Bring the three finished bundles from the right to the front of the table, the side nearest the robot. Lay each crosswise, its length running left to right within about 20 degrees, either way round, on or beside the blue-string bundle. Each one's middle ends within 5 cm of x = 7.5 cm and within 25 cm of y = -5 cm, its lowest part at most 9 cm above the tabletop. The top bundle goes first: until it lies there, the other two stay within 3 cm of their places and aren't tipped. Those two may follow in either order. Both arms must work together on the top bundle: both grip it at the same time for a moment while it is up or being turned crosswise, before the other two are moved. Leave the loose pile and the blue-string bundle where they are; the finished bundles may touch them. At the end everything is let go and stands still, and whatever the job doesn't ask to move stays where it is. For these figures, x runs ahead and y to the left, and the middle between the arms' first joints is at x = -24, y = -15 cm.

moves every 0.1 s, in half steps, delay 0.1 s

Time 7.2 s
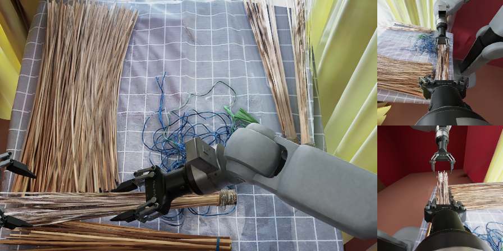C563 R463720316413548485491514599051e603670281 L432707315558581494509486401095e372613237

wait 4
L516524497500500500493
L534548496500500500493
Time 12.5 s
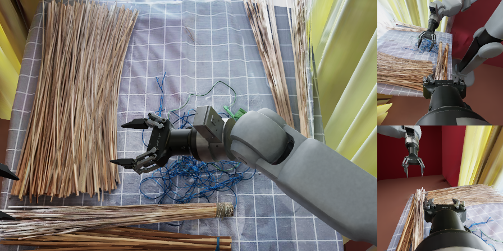C563 R471711364416539538542502591078e598680273 L425701315558581493509485401075e371616234

R658492707506582506500e478548449
R699508685502586504500e477546445
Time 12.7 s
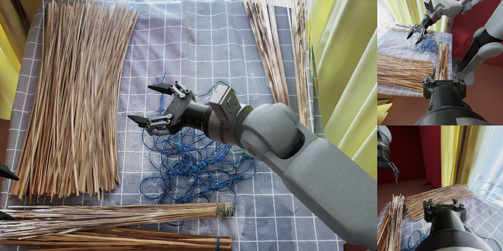C563 R483710380427537557562501579078e596684269 L425701315558581493509485401075e371616234

R729532652498584502500e477542445
R741550609496578498500e478538447
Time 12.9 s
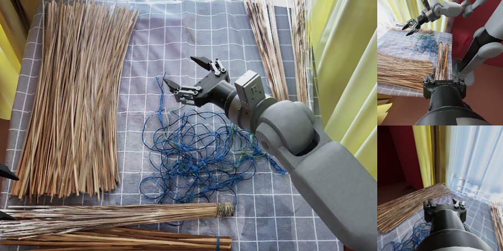C563 R513714400454537580587501550078e593689262 L425701315558581493509485401075e371616234

R735562567492570496500e480532451
R706560533490560496500e484526459
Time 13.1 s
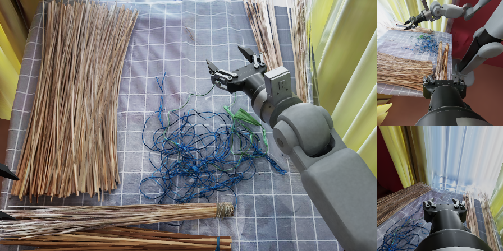C563 R537720406475541588596500527078e591692257 L425701315558581493509485401075e371616234

R659550511492544496500e487518469
R592530500496524498500e491510480
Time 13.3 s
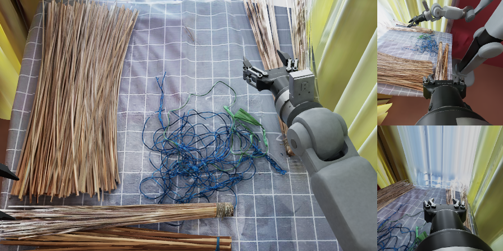C563 R551725407488543589599500514078e590694254 L425701315558581493509485401075e371616234

R536514498498510500500e498504492
R506502500
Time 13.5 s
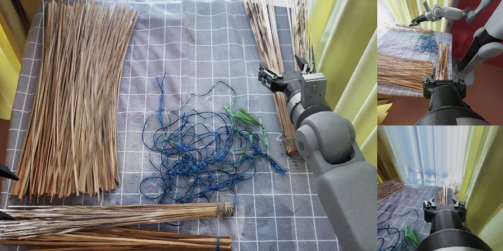C563 R554726406490543590599500511078e590694254 L425701315558581493509485401075e371616234

hold
hold
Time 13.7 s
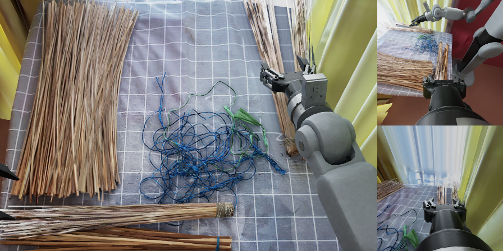C563 R554726406490543590599500511078e590694254 L425701315558581493509485401075e371616234

hold
R496520510492500498500
R495538520484500499500
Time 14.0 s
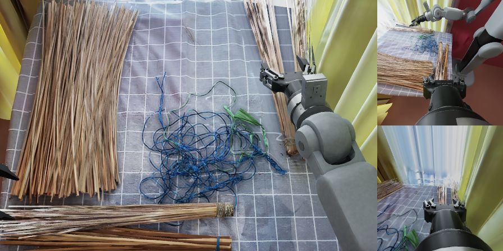C563 R554728407490546588599499511078e589694255 L425701315558581493509485401075e371616234

R493552528480500499500
R495560532478500497500e501464566
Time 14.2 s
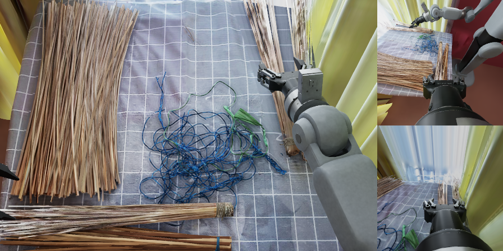C563 R553733409491552585599500511078e588692260 L425701315558581493509485401075e371616234

R497554522486500499500e512468551
R509538516
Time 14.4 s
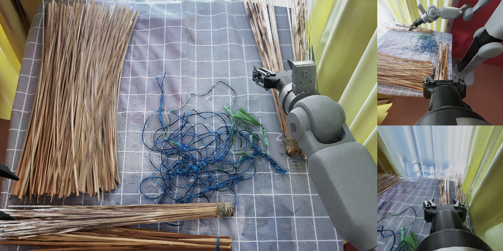C563 R551738412490556582599501512078e588689265 L425701315558581493509485401075e371616234

R510528504498500496460
R506510502500500498460
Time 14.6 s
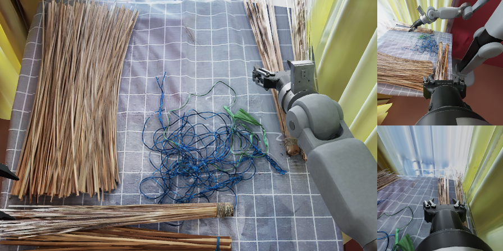C563 R553742412491558581599500511062e589688266 L425701315558581493509485401075e371616234

R500496504502500500460
R500498502500500500460
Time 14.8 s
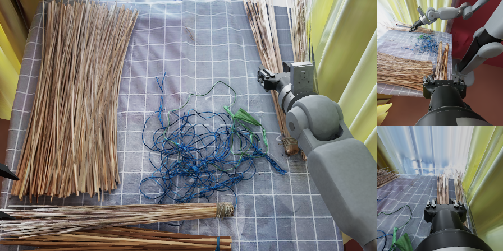C563 R553742412491557581599500511054e589688266 L425701315558581493509485401075e371616234

R500498502500500500460
R500496502500500500460
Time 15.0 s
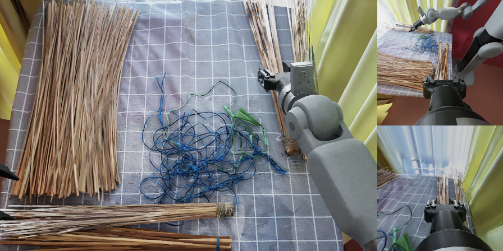C563 R553742412491558581599500511054e589688266 L425701315558581493509485401075e371616234

R496464502
R492432502
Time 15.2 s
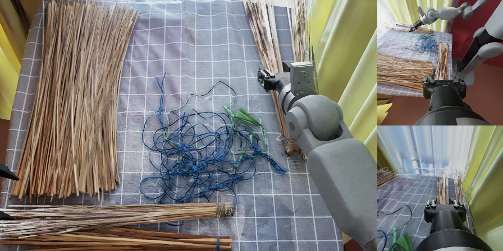C563 R552739411491559580599500511054e589688267 L425701315558581493509485401075e371616234

R476402503506500502490e526486509
R466390502508500502490e527482513
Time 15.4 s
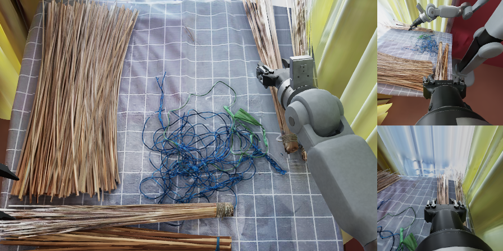C563 R549730411491558581599501510054e591687267 L425701315558581493509485401075e371616234

R474428501506498498490
R488468505
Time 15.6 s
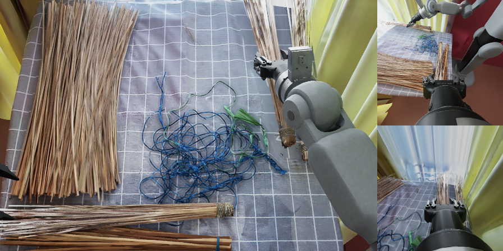C563 R547724412491556582599500511054e592686268 L425701315558581493509485401075e371616234

hold
hold
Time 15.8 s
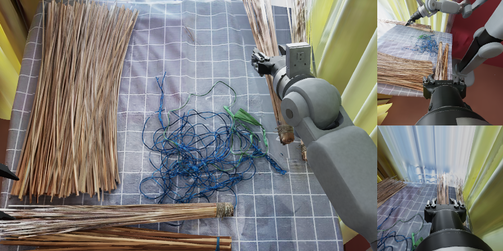C563 R546724411490556582599500512054e592686268 L425701315558581493509485401075e371616234

hold
R476494491502492500490
R451488478502482500490
R418482464502470500490e542480506
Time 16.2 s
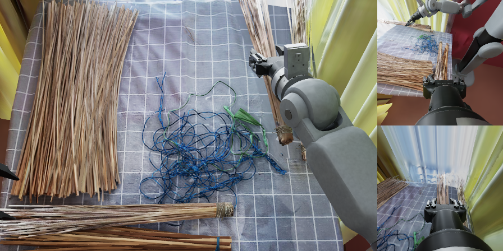C563 R539723408483556581598501520054e595685268 L425701315558581493509485401075e371616234

R400478455502464500490e549470514
R390472453502458498490
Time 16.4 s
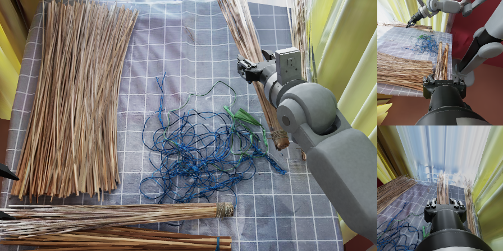C563 R531722404475556579595500530054e597683269 L425701315558581493509485401075e371616234

R384470451502458500490
R391472445504460500490
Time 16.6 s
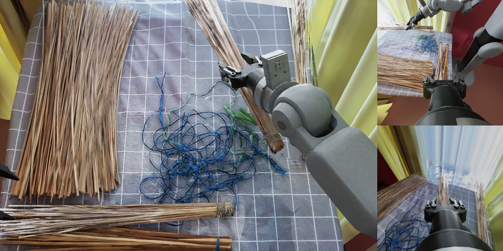C563 R519719399463556574590501545054e600681271 L425701315558581493509485401075e371616234

R393476437504458500490e531460527
R402482424502458500490e537456528
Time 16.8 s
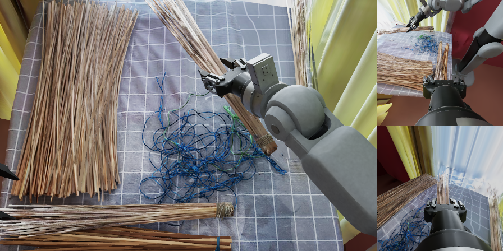C563 R505716390449555566579501561054e603677274 L425701315558581493509485401075e371616234

R412484418504458498490
R418490406502460500490
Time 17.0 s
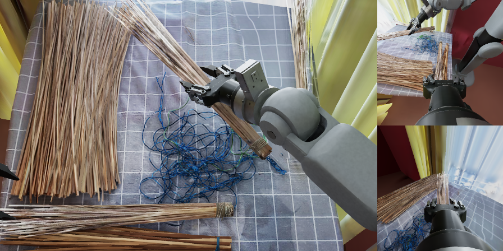C563 R496715381439554558569501572054e606674275 L425701315558581493509485401075e371616234

R421494398502462502490
R431496393502462502490e526472509
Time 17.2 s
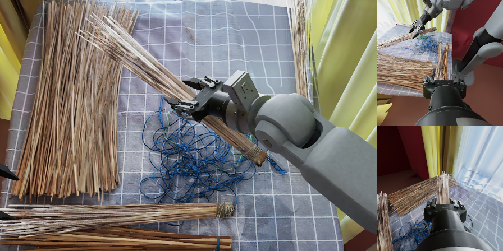C563 R489715373433554552561501579054e607673276 L425701315558581493509485401075e371616234

R437500389502462500490e527468513
R449502386502464500490
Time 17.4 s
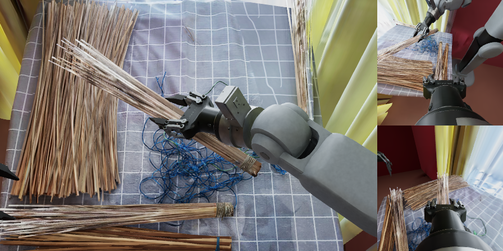C563 R483715362427553542550501587054e609670276 L425701315558581493509485401075e371616234

R450504380502464502490
R454508378502466502490
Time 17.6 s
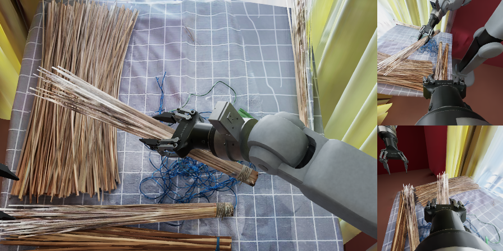C563 R477716349421553532538500592054e611669277 L425701315558581493509485401075e371616234

R456508378502466502490
R456508376500466502490e506488506
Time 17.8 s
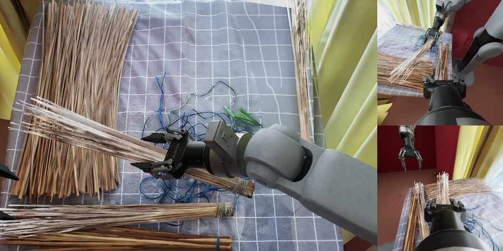C563 R471717334417552520524500597054e612668276 L425701315558581493509485401075e371616234

R456508378500466502490e500490510
R459514384502468502490
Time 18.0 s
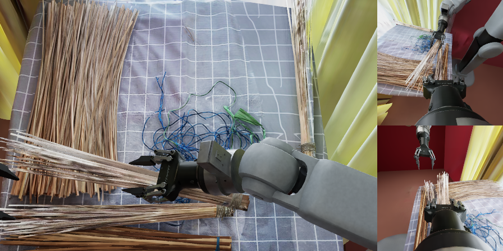C563 R468718324415551512515500599054e612668277 L425701315558581493509485401075e371616234

R459522390502470502490
R473546425500482500490
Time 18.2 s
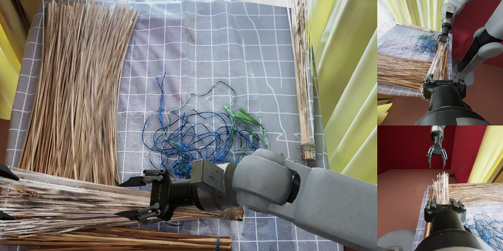C563 R464720314414551504504499600054e611668277 L425701315558581493509485401075e371616234

R486566465498492500490
R500564490
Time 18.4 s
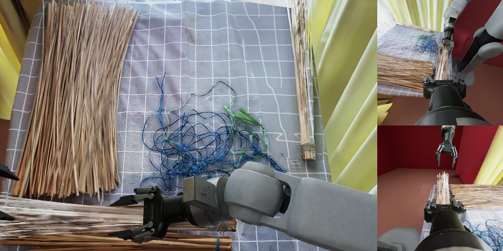C563 R463727309414551501500500600054e609670277 L425701315558581493509485401075e371616234

R502552498
R500524500
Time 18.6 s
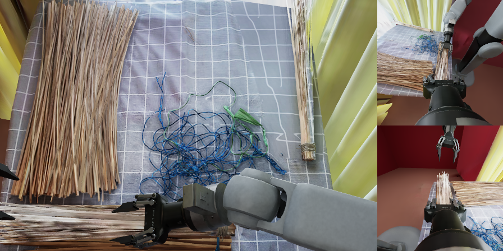C563 R463732309414551500500500600054e608671276 L425701315558581493509485401075e371616234

R500510498
R498500498500500500514
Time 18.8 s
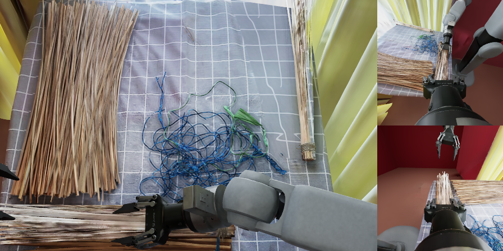C563 R463732309414551500501500600055e608672276 L425701315558581493509485401075e371616234

R498500498500500500513
R498500496500500502511
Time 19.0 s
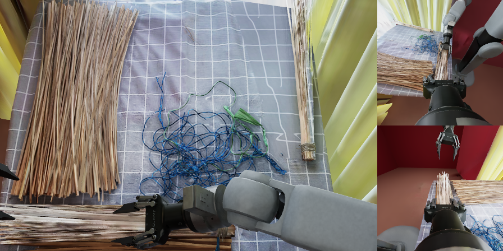C563 R463732309414551501501500600063e608672276 L425701315558581493509485401075e371616234

hold
hold
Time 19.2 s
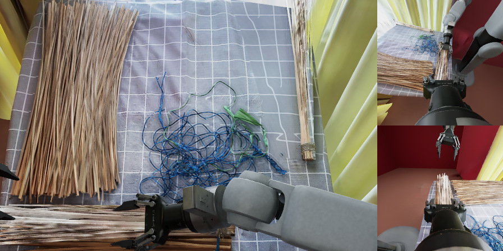C563 R463732309414550500500500600066e608672276 L425701315558581493509485401075e371616234

hold
hold
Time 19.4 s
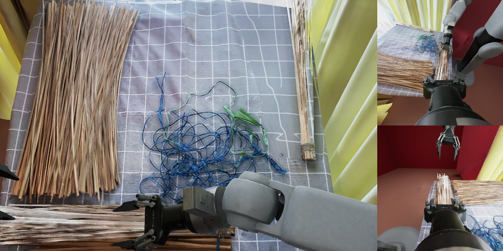C563 R463732309414551500501500600066e608672276 L425701315558581493509485401075e371616234

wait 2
R502474502
R500448502
R499428512502498500511
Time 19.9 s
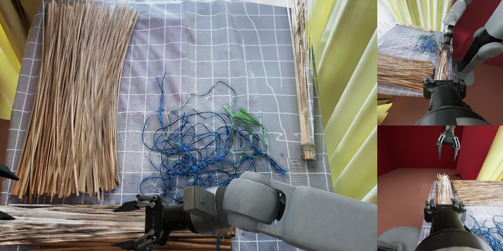C563 R463728309414551500501500600066e609671277 L425701315558581493509485401075e371616234

R499424518502498500511
R501452514502500500508
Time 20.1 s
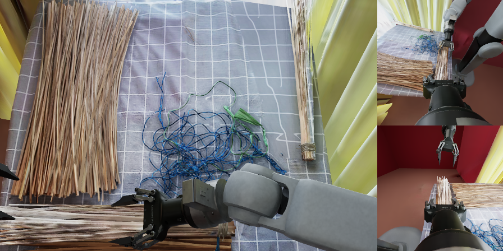C563 R463719311414551500500500600075e610668278 L425701315558581493509485401075e371616234

R500482504
hold
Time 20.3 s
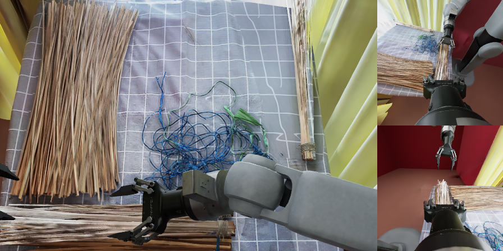C563 R463718311414551500500499600076e610668279 L425701315558581493509485401075e371616234

hold
hold
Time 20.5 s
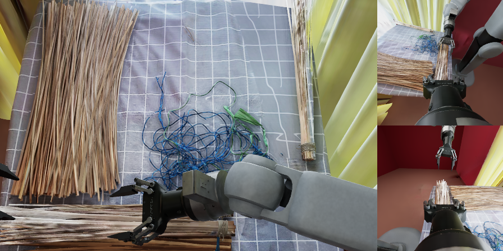C563 R463718311414551500500499600076e610668279 L425701315558581493509485401075e371616234

R499496514500504502500e498504498
R494482552504514506500e494512492
R495464606508528510500e487524487
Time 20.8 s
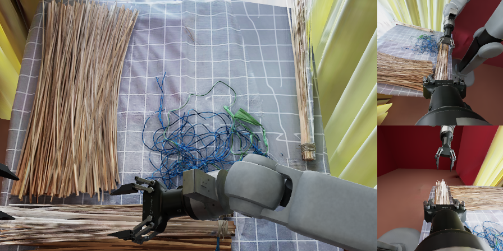C563 R462716319413549508508497600076e609669278 L425701315558581493509485401075e371616234

R503448656513542513500e479536481
R527438695513554515500e473544473
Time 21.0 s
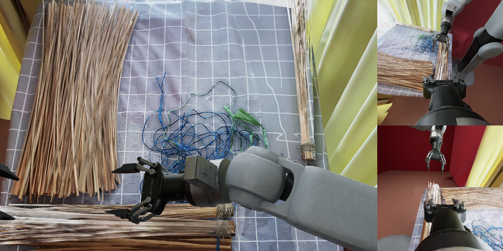C563 R464710336413543525524493597076e607673275 L425701315558581493509485401075e371616234

R564440719511564518500e468550465
R611448731509572518500e466554458
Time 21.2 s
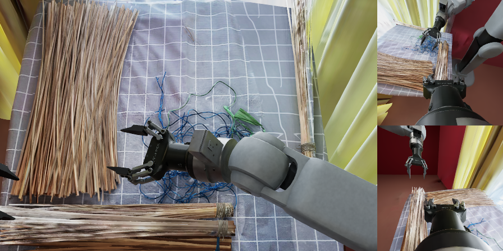C563 R472703360420536548548491587076e604678272 L425701315558581493509485401075e371616234

R663470727505580514500e464556452
R710496707499584512500e462554448
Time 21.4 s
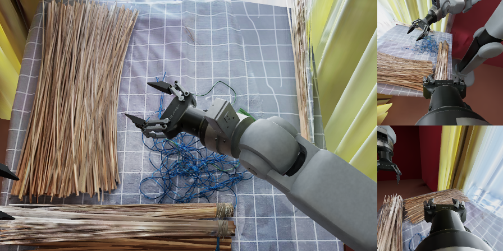C563 R485700378431533565566491574076e601682268 L425701315558581493509485401075e371616234

R744528669494582510500e463550446
R768562626488580509500e465546444
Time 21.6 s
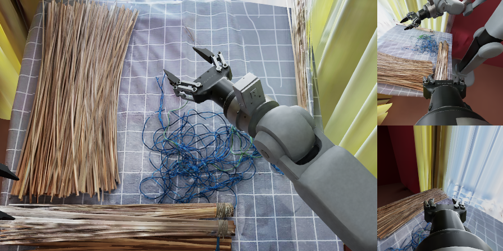C563 R509702397453531582586494551076e598687263 L425701315558581493509485401075e371616234

R768586578484576507500e465540446
R748598535484568503500e470534449
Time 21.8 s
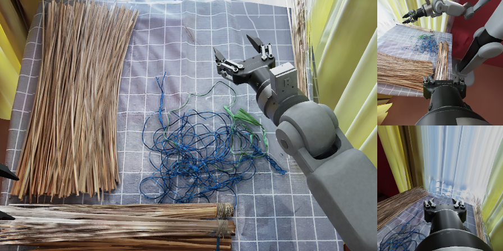C563 R538709406477535591597498525076e595691258 L425701315558581493509485401075e371616234

R708596502484554501500e474526457
R656580487486540501500e478520467
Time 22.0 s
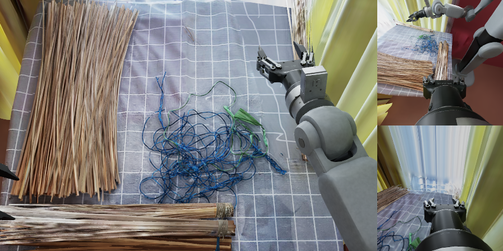C563 R560719407496540592600499505076e592694253 L425701315558581493509485401075e371616234

R591550486490524502500e487512481
R532522493496508502500e494504492
